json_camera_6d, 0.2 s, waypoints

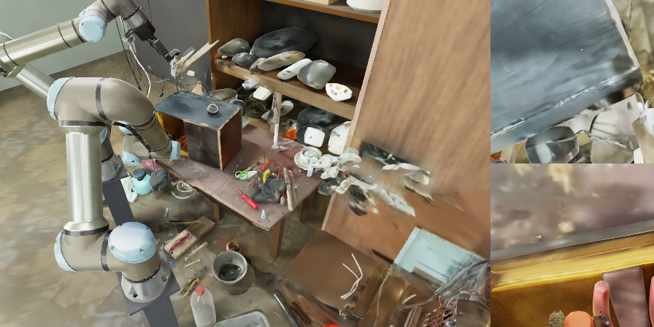R -313 -94 1462, 48 21 85, -72 -46 52, 19. L -335 -451 1295, 41 49 77, -54 -54 64, 88. Camera 947, 1 -76 -65
{"right": {"position": [-0.313, -0.094, 1.462], "rotation": [-0.502, 0.862, 0.075, -0.716, -0.463, 0.522], "gripper": 0.019}, "left": {"position": [-0.335, -0.451, 1.295], "rotation": [-0.733, 0.679, -0.046, -0.544, -0.544, 0.639], "gripper": 0.088}}

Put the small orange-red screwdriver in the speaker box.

{"right": {"position": [-0.307, -0.089, 1.475], "rotation": [-0.503, 0.861, 0.073, -0.717, -0.463, 0.521], "gripper": 0.000}, "left": {"position": [-0.335, -0.451, 1.295], "rotation": [-0.733, 0.679, -0.046, -0.544, -0.544, 0.639], "gripper": 0.088}}
